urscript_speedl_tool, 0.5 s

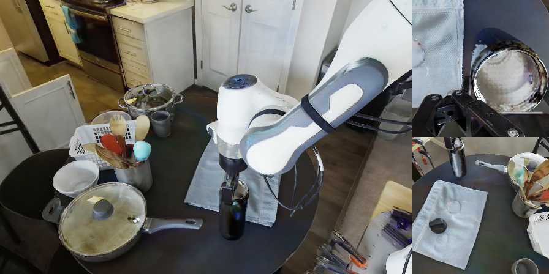R 69 603 469, 2 100 -1, -28 0 -96, 81. Camera 832, 0 65 76, 100 1 0

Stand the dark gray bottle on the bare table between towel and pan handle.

speedl(in_tool([-0.010, 0.043, 0.038, -0.01, 0.01, -0.16]), a=5)
rq_move(136)
